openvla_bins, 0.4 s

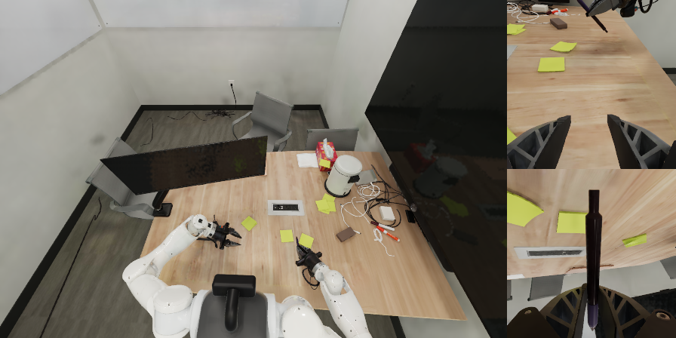R 241 411 1090, -39 -31 87, -92 18 -35, 9. L -82 398 1135, 84 45 30, -13 71 -69, 36. Camera 1246, -1 -65 -76

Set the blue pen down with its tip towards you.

83 114 105 182 92 109 0 193 127 105 102 190 90 115
